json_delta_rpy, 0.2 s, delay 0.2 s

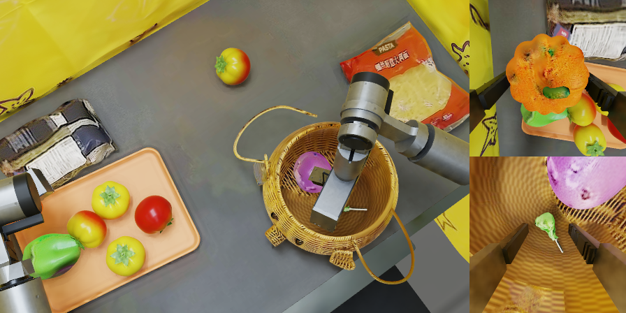R 335 -114 49, -13 1 -99, 46 -88 -7, 49. L 639 358 120, 25 2 -97, 0 -100 -2, 73. Camera 287 146 1116, 21 -14 -97, -57 -82 0

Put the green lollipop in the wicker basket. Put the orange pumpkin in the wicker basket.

{"right": {"position": {"x": 3.4, "y": 4.9, "z": 61.2}, "rotation": {"roll": -0.1, "pitch": -0.3, "yaw": 0.4}}, "left": {"grip": 0.55}}
